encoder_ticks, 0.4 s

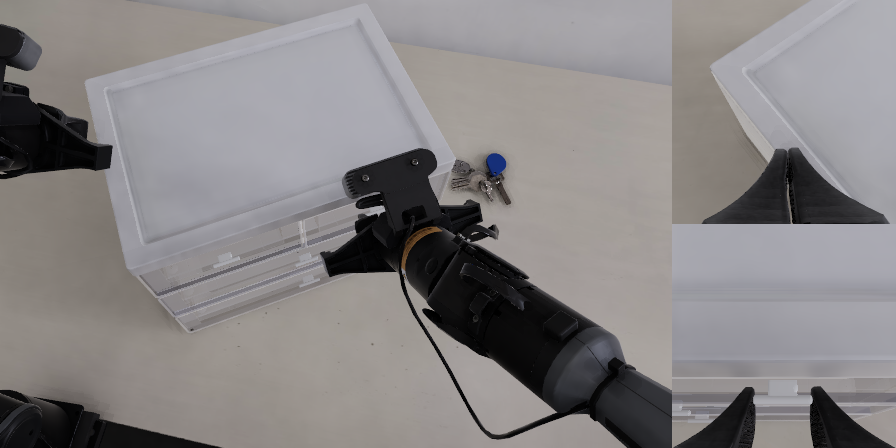R joints 56 83 -48 -34 19 43, 287 -39 177, 59 37 -72, 54 -84 1, 28. L joints -10 56 -54 -1 52 -1, 266 263 282, 64 -7 -77, -10 -99 1, 0. Camera 12 -49 708, 44 9 -89, 21 -98 0
2684,2994,1499,1666,2266,2535,28,1935,2685,1437,2042,2642,2033,0

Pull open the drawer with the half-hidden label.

2716,2898,1584,1657,2300,2569,17,1935,2685,1437,2042,2642,2033,0
